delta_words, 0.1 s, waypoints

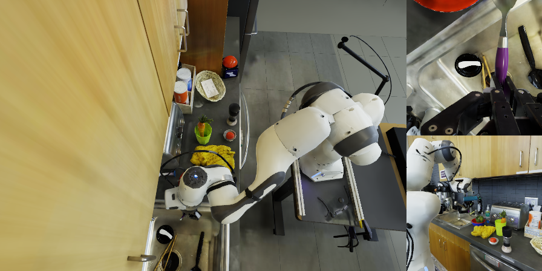R -78 963 126, -15 98 -16, 79 2 -61, 10. Camera 1226, 0 89 45, 100 1 0

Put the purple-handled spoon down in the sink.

R left 10 down 40 near 50 tipaway 4 ccw 5 tipright 2 close 10
